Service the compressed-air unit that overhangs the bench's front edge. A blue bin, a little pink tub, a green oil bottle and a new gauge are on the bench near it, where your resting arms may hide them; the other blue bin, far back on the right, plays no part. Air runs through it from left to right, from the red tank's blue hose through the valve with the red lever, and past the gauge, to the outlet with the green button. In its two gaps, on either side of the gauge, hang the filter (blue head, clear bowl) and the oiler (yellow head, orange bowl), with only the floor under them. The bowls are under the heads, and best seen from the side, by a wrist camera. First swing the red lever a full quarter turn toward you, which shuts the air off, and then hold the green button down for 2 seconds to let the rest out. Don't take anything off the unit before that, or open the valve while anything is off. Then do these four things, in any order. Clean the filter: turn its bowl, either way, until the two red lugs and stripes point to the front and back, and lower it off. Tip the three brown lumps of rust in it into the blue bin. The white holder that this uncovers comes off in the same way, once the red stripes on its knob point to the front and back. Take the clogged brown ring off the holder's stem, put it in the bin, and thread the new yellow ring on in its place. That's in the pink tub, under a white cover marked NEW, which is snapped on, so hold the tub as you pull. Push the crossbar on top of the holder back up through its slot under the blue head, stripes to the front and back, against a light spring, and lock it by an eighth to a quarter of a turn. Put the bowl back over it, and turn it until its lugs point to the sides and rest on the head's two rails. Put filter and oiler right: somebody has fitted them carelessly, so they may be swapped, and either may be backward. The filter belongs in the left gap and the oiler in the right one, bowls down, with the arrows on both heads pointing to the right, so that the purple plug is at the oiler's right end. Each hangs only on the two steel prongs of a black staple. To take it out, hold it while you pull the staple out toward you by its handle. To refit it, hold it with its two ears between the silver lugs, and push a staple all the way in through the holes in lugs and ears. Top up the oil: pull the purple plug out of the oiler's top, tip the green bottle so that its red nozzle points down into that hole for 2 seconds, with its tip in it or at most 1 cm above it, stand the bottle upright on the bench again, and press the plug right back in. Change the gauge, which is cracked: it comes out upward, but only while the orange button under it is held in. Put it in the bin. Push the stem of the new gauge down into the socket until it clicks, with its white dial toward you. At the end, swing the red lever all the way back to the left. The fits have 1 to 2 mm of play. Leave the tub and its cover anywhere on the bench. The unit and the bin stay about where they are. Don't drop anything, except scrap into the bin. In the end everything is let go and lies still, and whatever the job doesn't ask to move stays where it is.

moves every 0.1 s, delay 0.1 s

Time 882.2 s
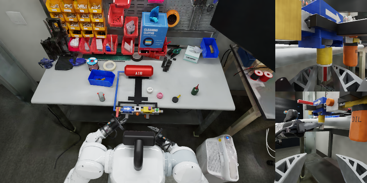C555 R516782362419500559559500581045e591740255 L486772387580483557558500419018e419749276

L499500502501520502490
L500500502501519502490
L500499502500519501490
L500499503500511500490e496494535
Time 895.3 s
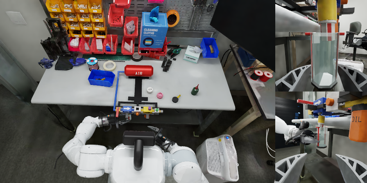C555 R516782362419500559559500581044e591740255 L487786388598499519519500402039e411740312

L497478498
L498483498e485487496
L498488498e487488499
L498495499
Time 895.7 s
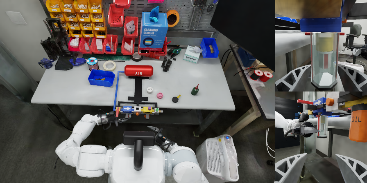C555 R516782362419500559559500581044e591740255 L487778387598499519519499402039e405736309

L498497501
hold
hold
hold
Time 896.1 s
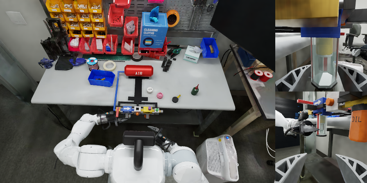C555 R516782362419500559559500581044e591740255 L487777387598499519519500402039e403734309

L500504500
L500507500
L501506499
L502503499
L503503499
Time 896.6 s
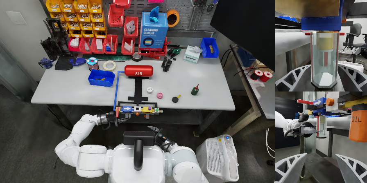C555 R516782362419500559559500581044e591740255 L486779387598499520520500402039e404735310

L502500499
L502496500
L500494500
L499494500
